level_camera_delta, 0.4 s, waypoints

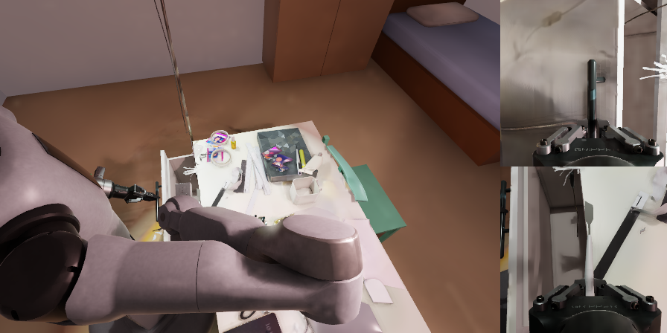R -179 795 356, -5 92 39, 99 0 14, 12. L -392 904 496, 74 65 18, 63 -76 15, 12. Camera 1260, 0 81 59, 100 0 0

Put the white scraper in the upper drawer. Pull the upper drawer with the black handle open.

R454502543499501500488 L469499492500500500488
